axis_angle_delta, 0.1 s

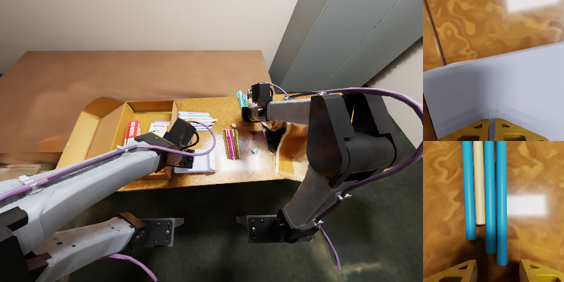R 470 -195 23, 56 -1 -83, -1 -100 0, 25. L 245 99 42, 27 -6 -96, -18 -98 1, 0. Camera 53 2 565, 46 -2 -89, -3 -100 1

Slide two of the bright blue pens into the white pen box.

right position: 0.4 0.1 -0.4; rotation: 0.11 0.98 0.17 0.4; gripper: 2.5
left position: -0.7 0.5 -1.1; rotation: 0.48 0.85 0.21 2.2
